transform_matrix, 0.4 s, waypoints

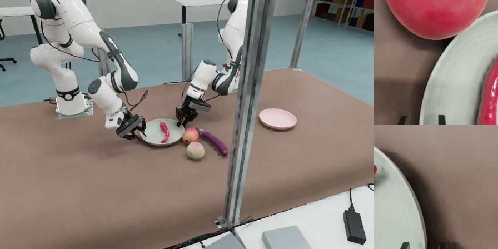R 428 -203 32, -8 48 -87, 14 -86 -49, 30. L 390 13 32, 7 -44 -89, 14 -88 45, 31. Camera 1473 -339 775, -79 28 -55, 33 94 0
right matrix: 0.987 0.136 -0.080 0.428 0.158 -0.863 0.480 -0.203 -0.004 -0.487 -0.874 0.032; gripper: 0.030
left matrix: 0.987 0.143 0.071 0.390 0.159 -0.882 -0.444 0.013 -0.001 0.450 -0.893 0.032; gripper: 0.031

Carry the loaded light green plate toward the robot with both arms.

right matrix: 0.988 0.135 -0.081 0.428 0.157 -0.863 0.480 -0.203 -0.005 -0.487 -0.874 0.032; gripper: 0.000
left matrix: 0.987 0.143 0.071 0.391 0.160 -0.882 -0.443 0.013 0.000 0.448 -0.894 0.032; gripper: 0.000
